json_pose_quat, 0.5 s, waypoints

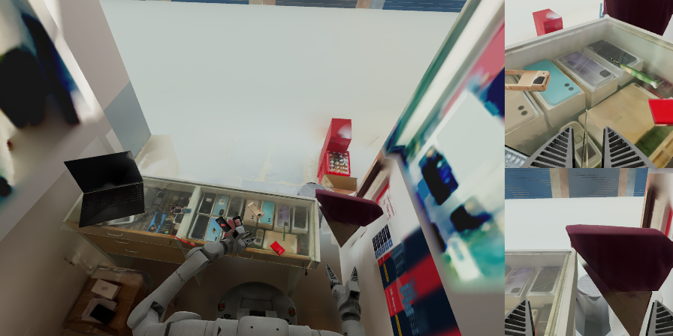R 344 -367 167, 93 -11 -36, -12 -99 0, 119. L 523 55 49, 58 -56 -59, -70 -72 0, 30. Camera -76 35 1283, 67 3 -74, 7 -100 2
{"right": {"position": [0.344, -0.367, 0.167], "rotation": [0.034, 0.824, -0.048, 0.563], "gripper": 0.119}, "left": {"position": [0.523, 0.055, 0.049], "rotation": [0.170, 0.827, -0.335, 0.419], "gripper": 0.030}}

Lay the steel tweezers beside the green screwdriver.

{"left": {"position": [0.519, 0.060, 0.046], "rotation": [0.170, 0.825, -0.343, 0.416], "gripper": 0.032}}
